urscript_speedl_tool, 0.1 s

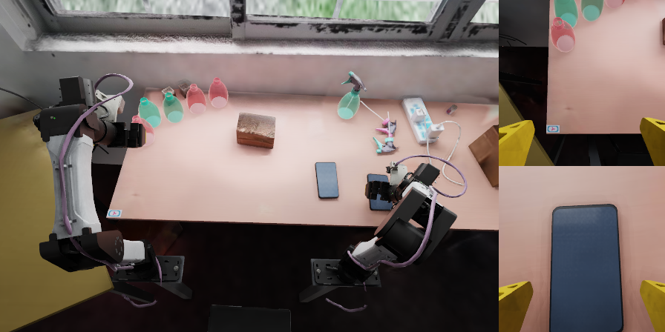R 494 898 429, 5 87 49, 99 0 -11, 94. L -338 629 459, 1 87 50, 100 -1 -1, 94. Camera 943, 2 86 51, 100 -2 0

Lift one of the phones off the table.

speedl(in_tool([-0.008, 0.006, 0.032, 0.00, 0.00, 0.00]), a=5) # right
rq_move(0) # right
speedl(in_tool([0.000, 0.000, 0.000, 0.00, 0.00, 0.00]), a=5) # left
rq_move(0) # left
